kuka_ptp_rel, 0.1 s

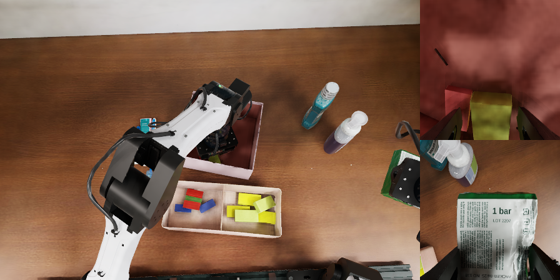R joints -22 54 71 -78 1 2, 184 -332 275, 42 -19 -89, -42 -91 0, 49. L joints -36 133 102 -66 -2 -53, 335 11 23, -9 9 -99, 29 -95 -11, 44. Camera 65 22 794, 37 -1 -93, -4 -100 -1

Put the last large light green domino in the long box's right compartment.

R: GRIP(35.9)
L: PTP_REL {A1 0.05, A2 0.13, A3 -0.29, A4 0.39, A5 -0.05, A6 0.06}
L: GRIP(42.8)
